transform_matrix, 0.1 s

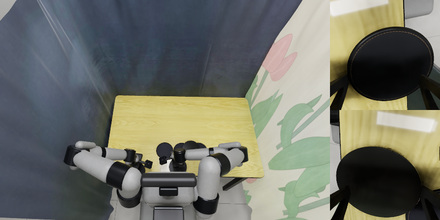R 209 -57 20, -14 -2 -99, 98 16 -14, 89. L 185 205 20, -16 3 -99, -97 17 16, 90. Camera -124 1 1249, 51 1 -86, 0 -100 -1
right matrix: -0.161 0.977 -0.137 0.209 0.987 0.160 -0.017 -0.057 0.005 -0.138 -0.990 0.020; gripper: 0.089
left matrix: -0.174 -0.971 -0.161 0.185 -0.985 0.171 0.031 0.205 -0.003 0.164 -0.986 0.020; gripper: 0.090

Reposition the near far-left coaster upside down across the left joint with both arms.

right matrix: -0.163 0.979 -0.121 0.211 0.987 0.163 -0.014 -0.058 0.006 -0.122 -0.993 0.022; gripper: 0.090
left matrix: -0.175 -0.971 -0.162 0.185 -0.985 0.173 0.031 0.205 -0.002 0.165 -0.986 0.020
